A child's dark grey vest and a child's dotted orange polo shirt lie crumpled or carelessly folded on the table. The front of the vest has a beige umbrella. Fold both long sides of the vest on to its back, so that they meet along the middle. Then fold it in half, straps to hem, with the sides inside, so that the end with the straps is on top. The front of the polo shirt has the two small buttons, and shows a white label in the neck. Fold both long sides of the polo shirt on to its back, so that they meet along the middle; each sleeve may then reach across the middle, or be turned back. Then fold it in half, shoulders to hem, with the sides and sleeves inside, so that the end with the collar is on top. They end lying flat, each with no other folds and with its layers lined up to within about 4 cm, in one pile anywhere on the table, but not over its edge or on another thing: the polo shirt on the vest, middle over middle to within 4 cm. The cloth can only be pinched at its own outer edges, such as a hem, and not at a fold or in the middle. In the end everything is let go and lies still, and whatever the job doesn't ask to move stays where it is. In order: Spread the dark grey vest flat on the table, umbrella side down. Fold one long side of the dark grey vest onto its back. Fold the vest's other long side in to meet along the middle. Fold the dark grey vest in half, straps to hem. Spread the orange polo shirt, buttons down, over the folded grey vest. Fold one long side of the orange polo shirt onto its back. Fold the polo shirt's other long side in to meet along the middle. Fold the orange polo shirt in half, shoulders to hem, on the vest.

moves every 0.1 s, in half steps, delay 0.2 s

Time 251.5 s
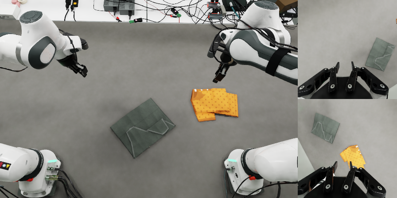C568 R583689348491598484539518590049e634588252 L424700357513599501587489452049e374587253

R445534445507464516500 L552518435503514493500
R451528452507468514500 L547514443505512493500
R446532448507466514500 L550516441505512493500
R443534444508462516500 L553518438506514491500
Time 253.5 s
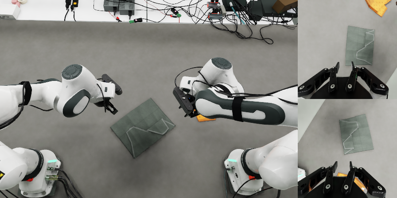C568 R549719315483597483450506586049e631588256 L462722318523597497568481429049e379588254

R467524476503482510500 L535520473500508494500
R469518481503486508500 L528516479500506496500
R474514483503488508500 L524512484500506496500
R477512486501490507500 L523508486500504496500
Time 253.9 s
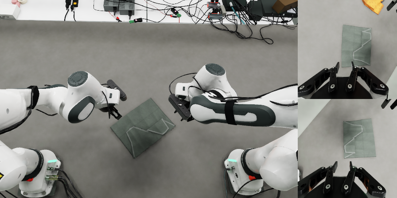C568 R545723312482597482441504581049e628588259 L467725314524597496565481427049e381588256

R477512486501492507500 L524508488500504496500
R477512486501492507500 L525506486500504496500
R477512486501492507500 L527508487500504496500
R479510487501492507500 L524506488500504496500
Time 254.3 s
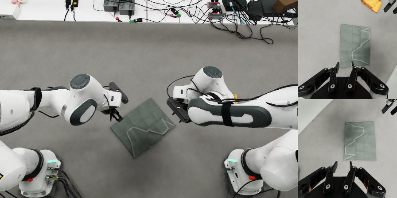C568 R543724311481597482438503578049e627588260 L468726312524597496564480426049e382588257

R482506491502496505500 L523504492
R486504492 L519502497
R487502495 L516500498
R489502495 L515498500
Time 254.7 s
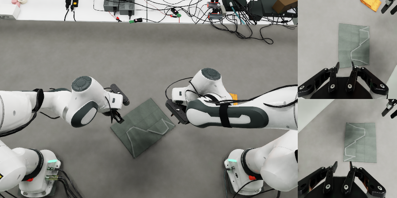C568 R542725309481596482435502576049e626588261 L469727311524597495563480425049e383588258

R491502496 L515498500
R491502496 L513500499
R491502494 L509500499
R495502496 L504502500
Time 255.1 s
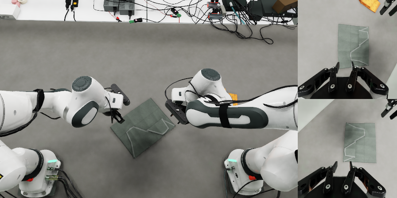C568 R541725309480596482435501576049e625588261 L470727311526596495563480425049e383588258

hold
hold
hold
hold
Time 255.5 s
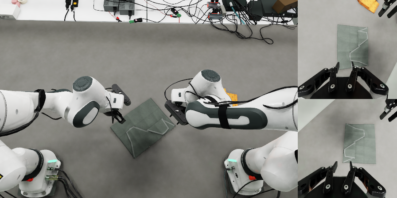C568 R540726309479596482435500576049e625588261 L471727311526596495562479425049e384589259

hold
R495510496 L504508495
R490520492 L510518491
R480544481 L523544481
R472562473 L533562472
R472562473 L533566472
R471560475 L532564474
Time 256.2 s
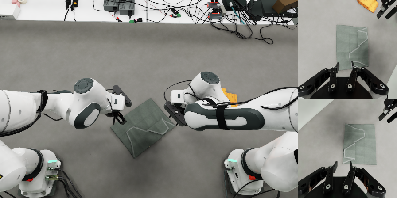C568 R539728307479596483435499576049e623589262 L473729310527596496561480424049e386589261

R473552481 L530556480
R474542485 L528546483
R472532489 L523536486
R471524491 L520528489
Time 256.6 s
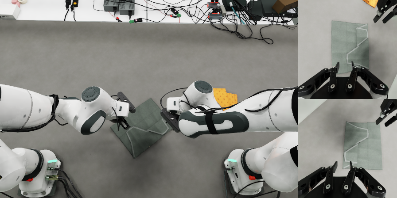C568 R536738303480596483435500576049e616590267 L477739306527596495561479424049e393592269

R473518493 L515522491
R474516494 L512518492
R476514495 L511516494
R476514495 L509516493
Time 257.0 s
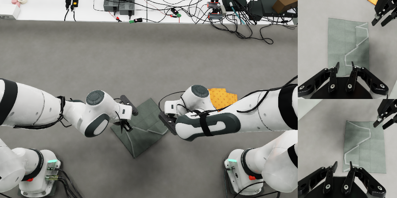C568 R534742301480596483435500576049e612592270 L480743304527596494562478424049e397594273

R476514495 L511516494
R477510497 L508514497
R479506498 L504510500
R480502501 L501506503
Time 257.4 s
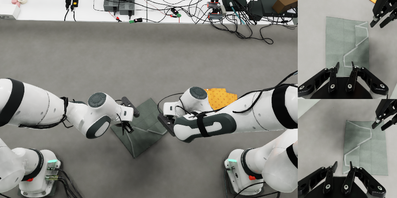C568 R533744300480596483435500576049e610592271 L481745303527596494562478424049e399595274

R482498501 L498502504
R482498501
R487498501
R492500499
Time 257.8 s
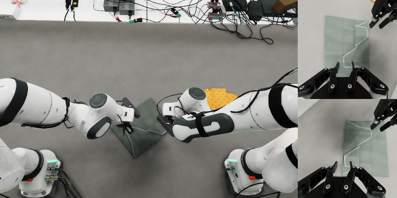C568 R532744301479596483435500576049e609593272 L482746302527596494562478424049e399595275

R496502498
hold
hold
hold
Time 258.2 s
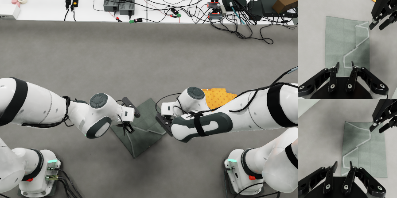C568 R531745301479596483435500576049e608593273 L481746303526596495562479425049e399595275

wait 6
R503512499 L498516499
R503524497 L500528500
R503534497 L500536500
R503540499 L500540500
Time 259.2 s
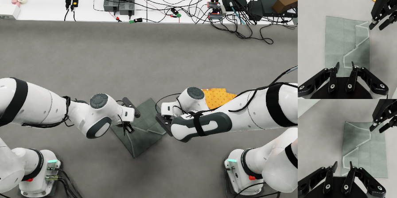C568 R531745300479596482435500576049e608594273 L481747303526596495562479425049e400596276

R500538504 L502536501
R497530507 L504528502
R496526509 L507522503
R494524510 L509520504
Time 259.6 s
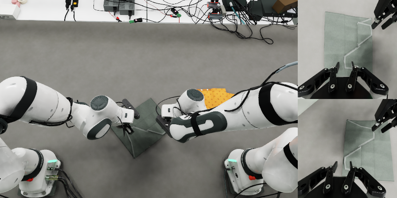C568 R532750299480596481435501576049e605595275 L480752303526597495563479425049e402598279

R495524511 L509520504
R495524511 L509522504
R497518512 L509518504
R497514512 L509512504
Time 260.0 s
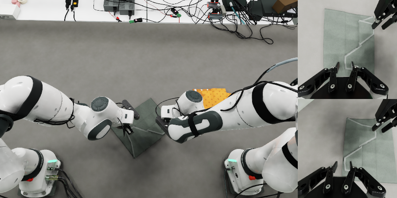C568 R532752299480596481435501576049e603596277 L480754303526597495563480425049e404599280

R497508512 L511508505
R497506512 L511504505
R497504512504500502460 L509504504501502498460
R498504510504500502460 L507504503501502498460
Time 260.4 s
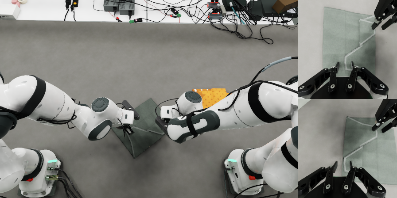C568 R532754299480596481435502576049e602597278 L480755303526597495563479425049e405600282

R499504508502500501460 L507504503501502498460
R500504506500500500467 L506504502500502500467
R500504504500500500483 L504502502500502500483
R499502502500500500488 L502502501500502500489
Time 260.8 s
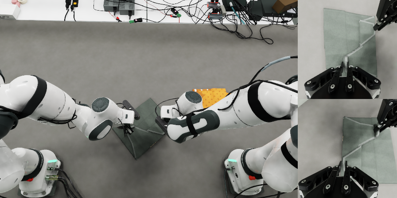C568 R531754300479596482435500576012e602597278 L481755303526596495563479425012e405600282

R500500500500500500488 L498502499500502500489
R501500498500500500488 L498502499500500500489
R501498498
hold
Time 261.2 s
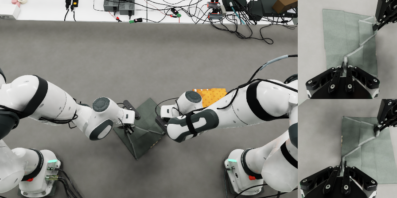C568 R531754300479596482435500576012e601597279 L482755303526596495562479425012e406600282

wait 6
R498486504500506500490 L498486504500506500490
R498474510500512500490 L500472506500510500490
R494440521500526500490 L502438516502524501490
R491408533500538500490 L505404526503534503490
R492378542502544501490 L505366535505542504490
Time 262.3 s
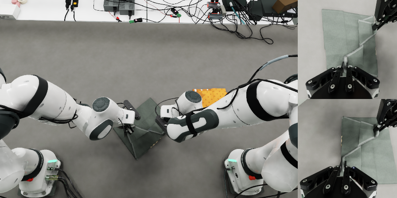C568 R531753301479596482438500578012e603596278 L482755304526596495559480422012e404600281

R495358543501544498490 L502338542507544505490
R501346546503538499490 L494322547511540505490
R512384529502526496490 L485360531511526505490
R515386532502522496490 L480362533513522505490
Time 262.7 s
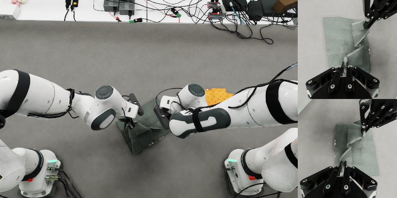C568 R526737309473596489456499590012e611593272 L485740310524596491542481412012e398595277

R518384540502520494490 L479364537512522507490
R517370554504524495490 L481350546514524508490
R513352564506524496490 L480334559516524509490
R515386547504518495490 L477368545512518507490
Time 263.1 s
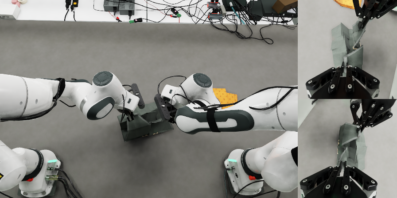C568 R525721314471596493466497594012e621589263 L486723316523597493532485407012e390591268

R515386547504518495490 L476366544512518507490
R515384549505520493490 L475364546514518508490
R512370561505524493490 L476348553516522509490
R511354569507526494490 L477334562516522509490
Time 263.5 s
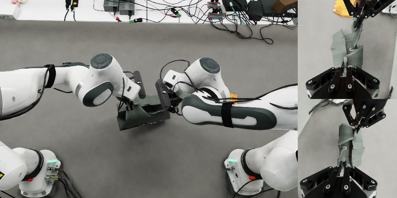C568 R524703322469595498475494597012e628588257 L486706323521598496523491403012e385589262

R513348574507526494490 L476328564516520509490
R515350580507522494490 L472330569519516508490
R515354584507520494490 L471334570519514508490
R516360588507518492490 L470338574519512508490
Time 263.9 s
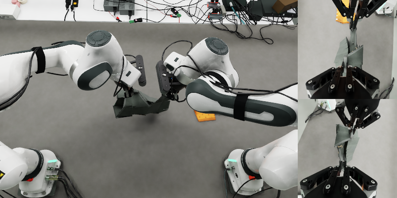C568 R522682331468595503485491598012e630588254 L486685333520598500513498401012e383588260

R516362593507516492490 L470340574517510507490
R515364595508516490490 L471340577517508507490
R512368598508516490490 L473342577517506507490
R508372603506516490490 L476346579517506507490
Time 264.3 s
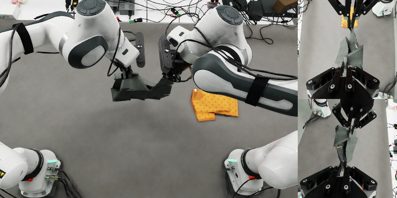C568 R522661342467594509490487599012e631588255 L485664345520598507507506400012e382588260

R504376607506516491490 L480350580514508508490
R502394622506514491490 L481370594514506508490
R504412633508514490490 L480390606514506508490
R507450637508512490490 L481426611513502505490
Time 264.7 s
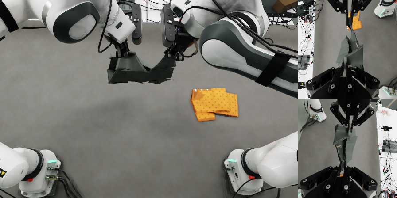C568 R521641354467593514494483598012e628588260 L483644357519597515503515401012e383589264

R508478635511512489490 L480454608513500505490
R510496629511510489490 L479472604510500506490
R512502598508508490490 L481476572509500506490
R512500598510506491490 L483474573509498504490
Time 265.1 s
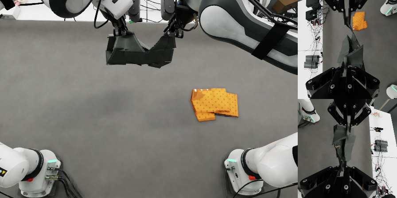C568 R520634370468593519497479598012e623590269 L481637373519596521501521402012e386591272

R514498603512504492490 L480472576512498503490
R513496616516504492490 L476468590516498504490
R514498599514504493490 L480470572514498503490
R512500598512504492490 L482470570512498503490
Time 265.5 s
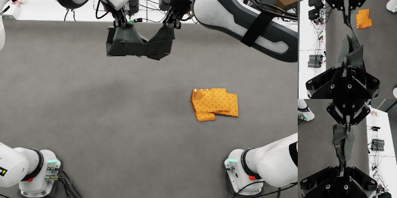C568 R520634381469592522498476597012e619591276 L480638384518595524500524403012e388593279

R512502591512504492490 L484470565512498503490
R513498590512504492490 L483468564512498503490
R515498584512504492490 L482468560512498503490
R515498575512504492490 L483468552510498502490
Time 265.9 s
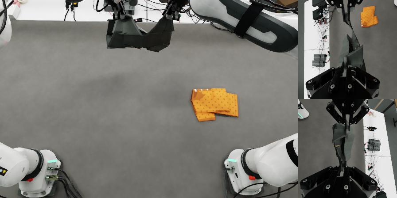C568 R519635391468591525498473596012e616593282 L479638394518595528501528404012e390595284

R515498564512504492490 L486468540508498501490
R516500556510504491490 L485468533508498501490
R516500552510504491490 L484468528508498501490
R518500551509504493490 L485466526508498501490
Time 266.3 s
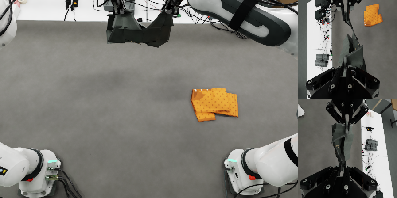C568 R519635397468591528498470595012e614595286 L478639400518594529501530405012e391597287

R518498551509504493490 L484466524507498503490
R519500549507504492490 L484466524507498503490
R518500546508504490490 L485468522507498503490
R518500540508504490490 L485468516507498503490
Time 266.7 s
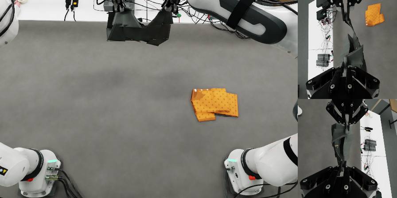C568 R519635401468590529498469595012e613596287 L478639403518593531501531405012e392598289

R519502534506504490490 L487468512506498502490
R518500529506504491490 L486468507506498502490
R519500527506504491490 L486468507506498502490
R520500525506504491490 L485468505506498502490
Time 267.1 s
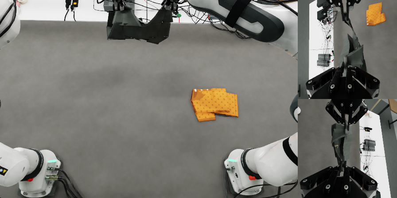C568 R519635402468590529498468595012e613597289 L478639405518593531501532405012e392598290

R520502525506504491490 L485468505506498502490
R517502522505504493490 L486472503
R509502515502504494490 L488480497
R502502505 L490490494
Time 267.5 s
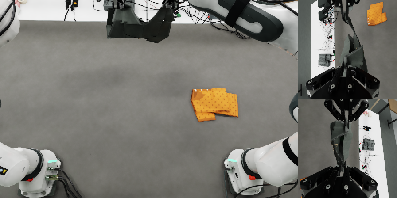C568 R521635405470590532498466594012e612597289 L477636406518592533501534406012e392598290

L491498490
R500500494 L494500489
R502500494 L495500491
R502498494 L497500492
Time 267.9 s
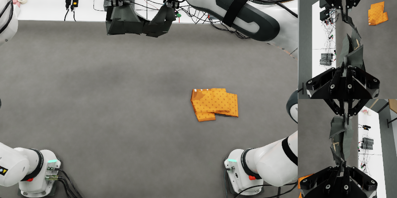C568 R521635406472590533498465594012e612598290 L476635406517593534501534406012e392598290

R503500497 L499498493
L499498493
L500500496
L499502497
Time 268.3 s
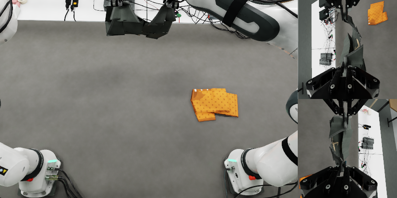C568 R521635406472590532499466594012e612598290 L476634406517593534501534406012e392598290

L499504497
L498504499
L498504499
hold
hold
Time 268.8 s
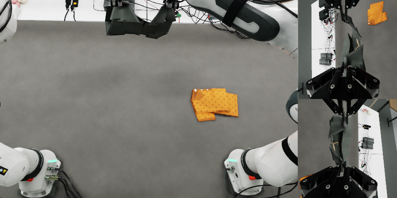C568 R521635406472590532499466594011e612598290 L476635405517593533501534406012e392598290

hold
hold
hold
hold
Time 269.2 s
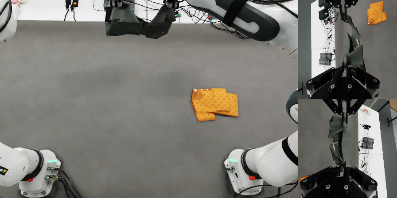C568 R521635406472590532499466594011e612598290 L476635405517593533501534406012e392598289

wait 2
R501512487 L503512493
R502524479497500501490 L502524484498500499490
R501548461496500500490 L503548467496500498490
R498564445493500501490 L502564453494500500490
R496566440494500504490 L502568447492500499490
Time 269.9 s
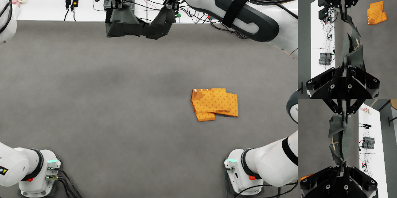C568 R522638405473591531499468595011e612597289 L476638404516593533501533406012e391597288

R495570433494500504490 L501572440490500498490
R494572429493500506490 L501572438491500496490
R493574426491500507490 L503574434490500494490
R494576424491500507490 L501576434490500494490
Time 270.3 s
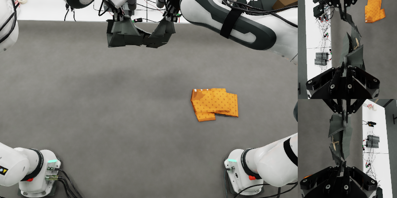C568 R522649397475593528498471596011e614595285 L476649397514594530500530405012e389595284

R492576423490500509490 L501576434488500493490
R492574425490500509490 L501574434490500494490
R492574425489500511490 L502572436490500494490
R491574427489502511490 L504572437490500494490
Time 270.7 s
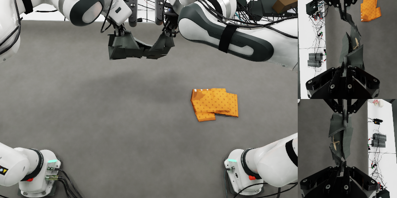C568 R522661388476594524497475597011e616593281 L477661388515596525500526403012e388593279

R492572430489502511490 L505570439488498493490
R490574433490502509490 L506572444488498493490
R491576436490502509490 L507572447488498493490
R490574440490502509490 L507572451488498493490
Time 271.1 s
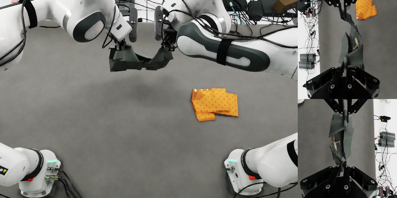C568 R522674379476595519497480598011e617592278 L476674379515597521500521402012e387592276

R489574442489502511490 L509572452488498493490
R488574443489502511490 L511572453488498493490
R488572445489502511490 L513570453488498493490
R489574448490502509490 L515574458487498495490
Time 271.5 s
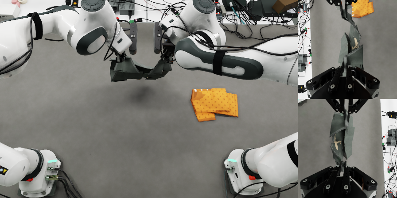C568 R522686372476596514498485599011e617592277 L476687372515598516500516401012e387592276

R487578452490502509490 L517578464487498495490
R484574459490500509490 L521576470488498493490
R482576469490500509490 L525584480486500492490
R479580476490500509490 L529592488486500492490
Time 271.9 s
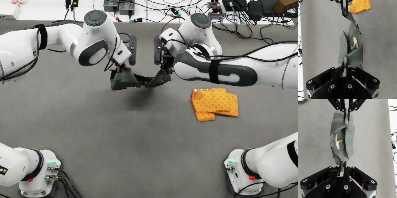C568 R523698364476597509499490599011e616592278 L474698365514598511500511401012e387592276

R478576485490500509490 L529590497488500493490
R477578486490498509490 L530594501488500493490
R477578488490498509490 L531596504488500493490
R476572490492498510490 L531590504488500493490
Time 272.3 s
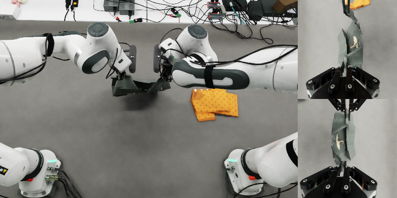C568 R523709360477597505499495600011e614594280 L474711362514599507501507400012e389594281

R476572495492498510490 L529592514490500494490
R477570497494500510490 L528594522490500494490
R478558500494500509490 L525582528491500494490
R480552507496500509490 L523582544493502495490
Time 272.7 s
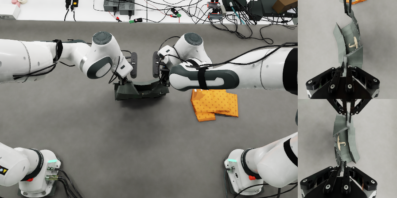C568 R523720358476597501499499600011e611596285 L475724361515599503501503400012e392598288

R479548513498500510490 L523582561496502494490
R479536515500500511490 L523568561
R480534522501500509490 L521568569
R481532525499500508490 L521566571
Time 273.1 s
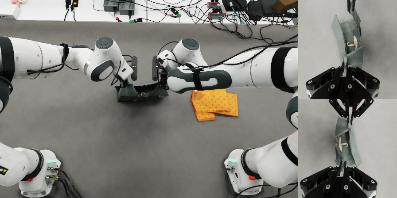C568 R523727358476597500499500600011e608598289 L475735364516599500503500400012e395602295

R481526527499498508490 L519560570
R479522530499498508490 L520554568
R478518534501500509490 L517546563
R476514533501500509490 L517540559
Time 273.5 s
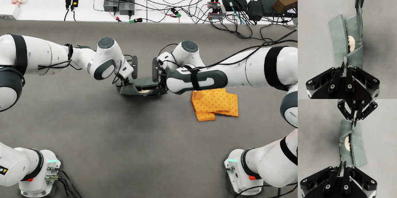C568 R523731360477597499499500600011e607600291 L476742370517599500503499400012e397607301

R476512531501500509490 L517534554
R478510528501498509490 L515532549
R479508526501498509490 L514528545
R479508526501500509490 L511528541
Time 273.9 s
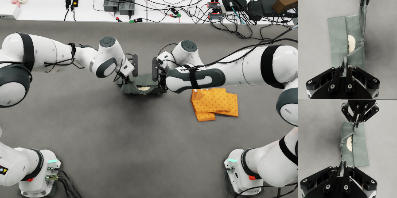C568 R523733361476597499499500600011e606601293 L476745375517598500503499400012e398611305

R479508526501500509490 L511528541
R479508526501500509490 L511528541
R479508524499500508490 L510526539
R480506522499500508490 L510524534
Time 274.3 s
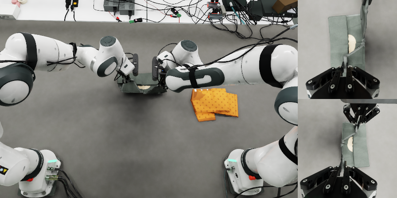C568 R523734363476597500499500600011e606602294 L477746377518598500503499400012e399612307

R479506520499500508490 L509522530
R480504518499498508490 L508520527
R480504518499498508490 L509518525
R481502514500500506490 L508516523
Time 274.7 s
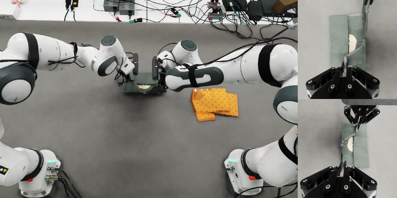C568 R522734364476597499499500600011e606602295 L477747379518598500503499400012e399614308

R485502511 L508512516
R488502504 L508504507
R492500499 L506498500
R497498497 L502494496
